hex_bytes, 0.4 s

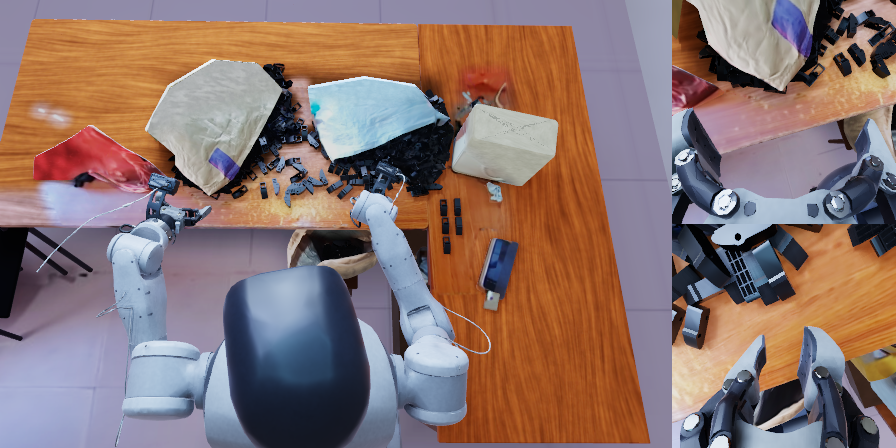R 143 1270 473, 14 89 44, 90 7 -43, 30. L -383 1138 427, 24 60 76, 96 -4 -27, 126. Camera 1323, 1 95 30, 100 -1 0

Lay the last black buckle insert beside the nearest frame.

7955B381778E77E8D7C2E800800800800800800000
